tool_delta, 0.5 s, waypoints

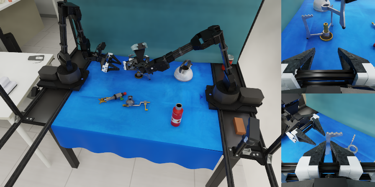R -65 629 929, -49 29 82, 87 6 50, 9. L -148 712 986, 95 30 -11, -12 1 -99, 55. Camera 792, -1 70 71, 100 1 0

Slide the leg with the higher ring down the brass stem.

R468494513502504494491 L500500500500500500500
